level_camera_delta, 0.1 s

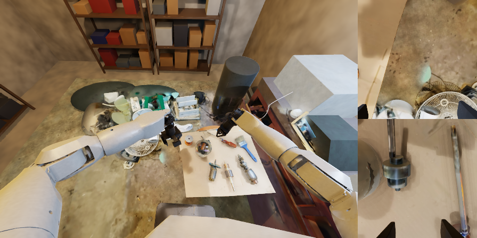R 289 807 433, -37 92 -14, 61 35 71, 37. L -38 744 345, 11 97 -22, -89 0 -45, 74. Base. Camera 907, 0 82 58, 100 0 0

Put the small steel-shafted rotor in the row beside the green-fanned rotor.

R487499504498503505501 L500500500500500500502 B500500500
